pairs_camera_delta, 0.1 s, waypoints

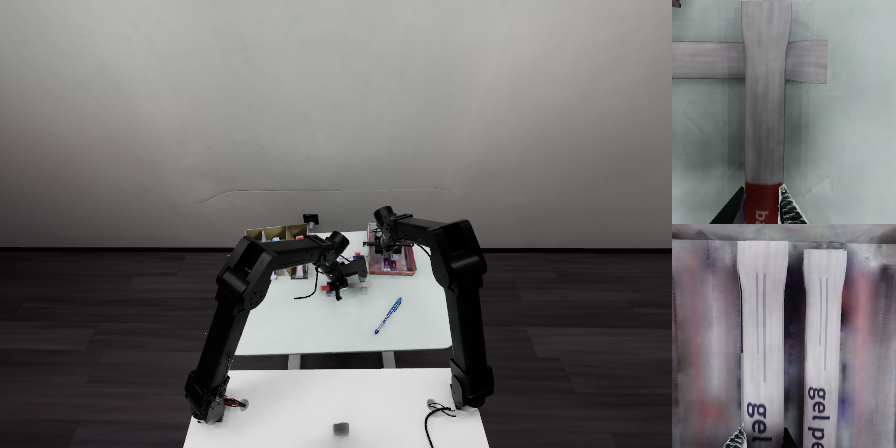R 182 98 990, 4 37 93, 100 1 -5, 17. L 25 207 915, 35 59 73, 8 75 -65, 17. Camera 863, -3 -64 -77

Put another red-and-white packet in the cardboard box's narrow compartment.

R: position x=+0 y=+7 z=+12 rotation rx=+0.6 ry=+0.3 rz=+0.3 grip=-16 | L: position x=-20 y=-26 z=-11 rotation rx=+0.0 ry=-12.0 rz=-14.4 grip=-14
